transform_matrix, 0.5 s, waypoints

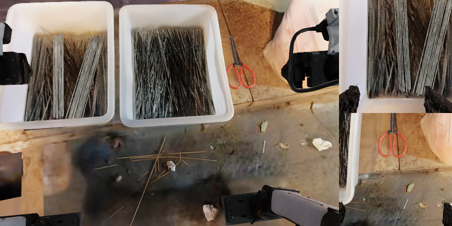R 282 -354 303, 46 0 -89, 1 -100 0, 94. L 374 303 216, 44 -2 -90, -2 -100 1, 63. Camera 53 -3 743, 33 -9 -94, -10 -99 6
right matrix: 0.886 0.005 0.463 0.282 0.004 -1.000 0.004 -0.354 0.463 -0.001 -0.886 0.303; gripper: 0.094
left matrix: 0.900 -0.022 0.435 0.374 -0.015 -1.000 -0.019 0.303 0.436 0.010 -0.900 0.216; gripper: 0.063

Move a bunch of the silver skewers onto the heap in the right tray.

left matrix: 0.875 0.045 0.483 0.473 0.040 -0.999 0.022 0.276 0.483 0.000 -0.876 0.084; gripper: 0.048
